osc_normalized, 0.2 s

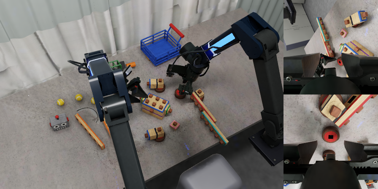R 392 -179 57, 19 18 -96, -68 74 1, 68. L 351 56 193, -42 -67 -61, 42 46 -79, 45. Camera -169 354 1037, 51 -29 -81, -51 -86 -1

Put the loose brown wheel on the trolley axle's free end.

[-0.020, -0.007, -0.036, -0.008, 0.009, -0.010, -0.62, 0.000, 0.000, 0.000, 0.000, 0.000, 0.000, -0.11]
